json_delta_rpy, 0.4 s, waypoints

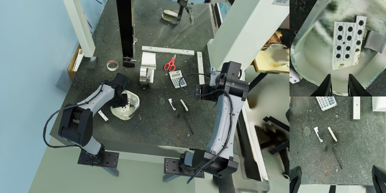R 278 -274 305, 46 2 -89, 1 -100 -2, 98. L 292 152 94, 17 -5 -98, 19 -98 8, 24. Camera -147 -13 932, 52 3 -85, 10 -99 2

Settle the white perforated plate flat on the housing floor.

{"right": {"position": {"x": 0.0, "y": 0.0, "z": 0.1}}, "left": {"position": {"x": 14.6, "y": -15.6, "z": -0.7}, "rotation": {"roll": 1.0, "pitch": 0.2, "yaw": -6.3}, "grip": 0.24}}
